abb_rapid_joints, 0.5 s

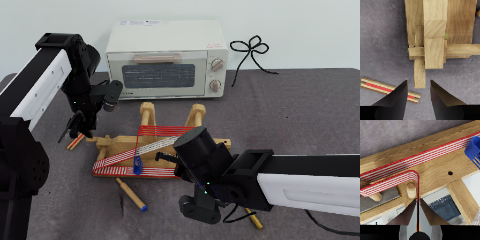R joints 50 101 63 -5 24 -127, 358 3 109, 73 25 -64, 7 90 43, 2. L joints -7 141 142 -88 -2 89, 479 245 89, 5 1 -100, -99 12 -4, 27. Camera -38 32 606, 73 -3 -69, -3 -100 0
T_ROB_R: MoveAbsJ [49.9,100.5,62.7,-5.5,23.7,-126.9], vmax, fine, tool0;
T_ROB_R: g_MoveTo 2.0;
T_ROB_L: MoveAbsJ [-7.4,141.1,142.3,-88.2,-1.8,89.3], vmax, fine, tool0;
T_ROB_L: g_MoveTo 27.2;

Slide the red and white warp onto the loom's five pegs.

T_ROB_R: MoveAbsJ [48.2,102.0,64.5,-5.3,22.3,-128.2], vmax, fine, tool0;
T_ROB_R: g_MoveTo 0.1;
T_ROB_L: g_MoveTo 27.6;
